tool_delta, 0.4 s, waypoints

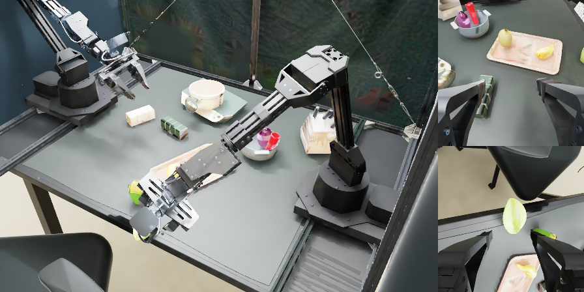R -149 728 645, -43 87 25, -75 -49 45, 54. L -239 629 1061, 70 53 -48, -58 3 -82, 55. Camera 803, 0 62 78, 100 0 0

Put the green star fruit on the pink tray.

R499501549499500499501 L500500500500500500500
